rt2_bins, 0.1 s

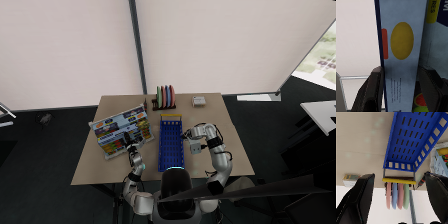R 299 -85 302, 37 6 -93, -16 99 0, 55. L 371 276 213, 89 45 -4, -4 -1 -100, 36. Camera -87 48 1020, 62 -3 -79, -3 -100 2

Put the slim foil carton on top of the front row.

0 129 127 127 126 129 127 81 128 128 128 128 128 128 182
